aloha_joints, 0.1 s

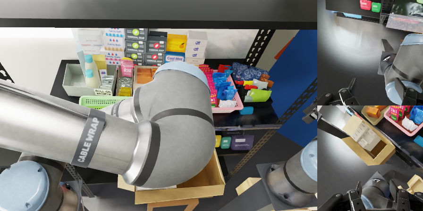R joints -62 -26 -133 -103 112 -13, 119 -374 268, -6 39 -92, 66 -67 -33, 58. L joints -10 -35 -121 -111 101 71, 102 510 321, -18 9 -98, 15 -98 -11, 77. Camera -175 125 725, 62 -11 -78, -11 -99 6
[-0.168, -0.615, -2.105, -1.935, 1.765, 1.242, 0.88, -1.076, -0.457, -2.319, -1.803, 1.954, -0.222, 0.67]

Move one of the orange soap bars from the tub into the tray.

[-0.264, -0.572, -2.140, -1.946, 1.792, 1.137, 0.79, -0.918, -0.443, -2.345, -1.745, 1.907, -0.039, 0.73]
